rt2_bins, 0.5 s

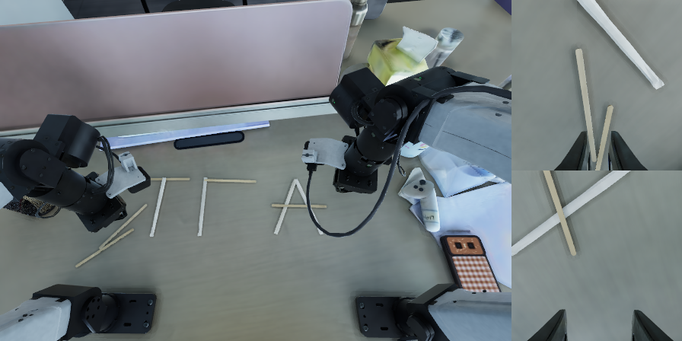R 256 -184 113, 2 1 -100, 97 -25 2, 39. L 193 298 80, 3 -1 -100, -69 -73 -2, 15. Camera 60 -3 554, 44 1 -90, 1 -100 -1

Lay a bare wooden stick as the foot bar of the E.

0 118 80 136 129 127 114 137 115 134 123 127 127 105 217
